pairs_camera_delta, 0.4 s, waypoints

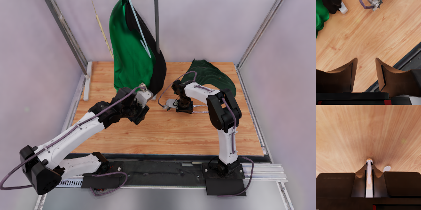R 198 41 956, 11 51 85, 2 -86 51, 10. L -88 47 757, 46 -3 89, 70 63 -34, 44. Camera 859, -1 -51 -86

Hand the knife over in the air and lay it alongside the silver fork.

R: position x=-2 y=+0 z=+0 rotation rx=+0.3 ry=-0.7 rz=-0.3 grip=-10 | L: position x=+0 y=+1 z=+2 rotation rx=-0.5 ry=-0.3 rz=+0.2 grip=+1
